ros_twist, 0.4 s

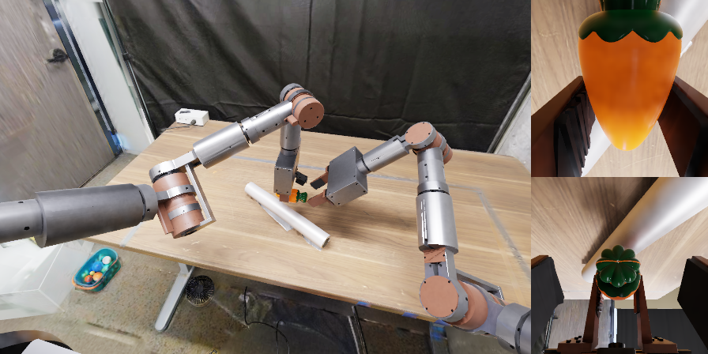R 668 8 109, 0 67 -74, -100 0 0, 64. L 670 90 88, 0 0 -100, -100 -1 0, 35. Base. Head 14 40. Camera 146 20 592, 74 18 -65, 24 -97 0

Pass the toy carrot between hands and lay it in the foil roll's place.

right_twist: {linear: {x: -0.002, y: 0.032, z: -0.008}, angular: {x: 0.02, y: 0.00, z: 0.00}}
right_gripper: {position: 0.063}
left_twist: {linear: {x: 0.000, y: 0.000, z: 0.000}, angular: {x: 0.00, y: 0.00, z: 0.00}}
left_gripper: {position: 0.031}
cmd_vel: {linear: {x: 0.000, y: 0.000}, angular: {z: 0.000}}
head: {pan: 0.00, tilt: 0.00}
